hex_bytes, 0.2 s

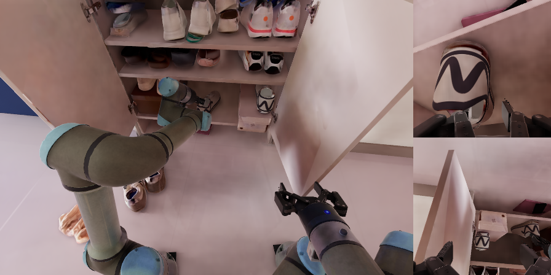R 238 500 229, 7 51 86, -100 6 4, 88. L -60 668 801, 35 73 59, -86 0 50, 44. Camera 746, -3 78 63, 100 3 0

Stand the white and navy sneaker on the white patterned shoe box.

8008008008008008000007FF8048CE800800800813
